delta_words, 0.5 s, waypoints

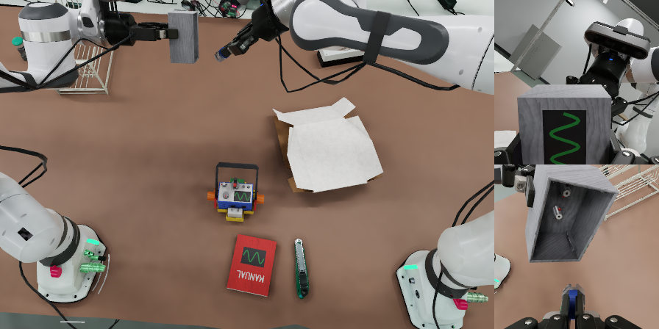R -42 672 627, -70 71 4, 33 27 91, 8. L -159 648 662, 100 0 -5, -4 -61 -79, 73. Camera 1110, 1 90 43, 100 -1 0

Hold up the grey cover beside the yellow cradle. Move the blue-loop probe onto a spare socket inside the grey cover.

R right 2 down 8 away 59 tipnear 4 cw 4 tipleft 13 close 8 L right 27 down 44 away 19 tipaway 3 ccw 1 tipright 17 close 40
